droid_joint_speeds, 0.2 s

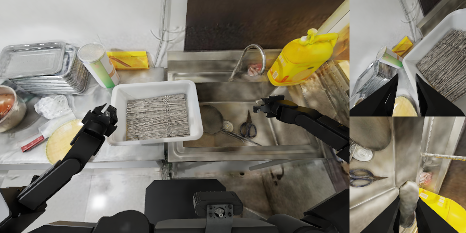R joints -97 67 113 -97 -17 22 23, 524 -364 97, 74 9 -67, 66 9 74, 24. L joints 47 -86 -46 132 50 16 -44, 403 334 242, 92 -9 -39, -32 -74 -59, 38. Camera 128 90 750, 43 -1 -90, -1 -100 1

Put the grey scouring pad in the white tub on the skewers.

[0.01, -0.02, -0.15, -0.17, -0.06, 0.10, 0.17, 1.00, -0.04, -0.22, -0.02, -0.13, 0.05, -0.29, 0.30, 0.62]
